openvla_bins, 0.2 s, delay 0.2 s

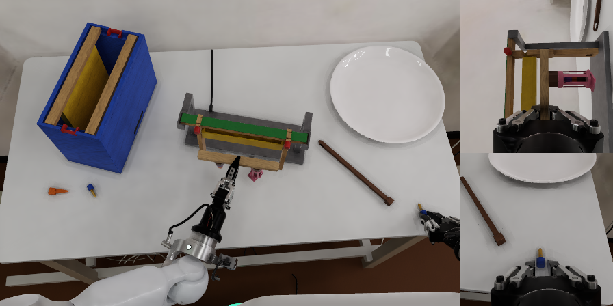R 487 153 1100, -11 -27 96, 98 -16 6, 22. L 18 19 1023, 37 -88 29, 2 33 94, 14. Camera 1081, 0 -40 -91

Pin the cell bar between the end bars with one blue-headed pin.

127 124 119 128 128 128 0 128 128 128 128 128 128 0
